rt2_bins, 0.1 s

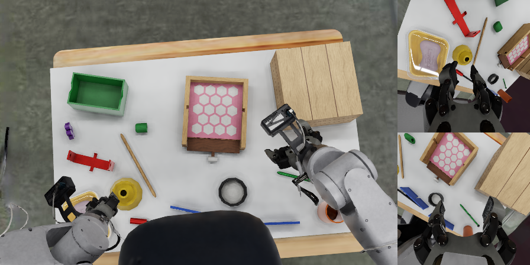R 353 -217 175, 46 29 -84, 53 -85 0, 92. L 247 200 111, 40 -9 -91, 59 -73 33, 28. Camera 186 -9 1345, 17 -1 -99, -8 -100 0

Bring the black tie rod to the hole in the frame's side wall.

0 126 137 120 127 129 121 81 124 124 125 125 131 138 197
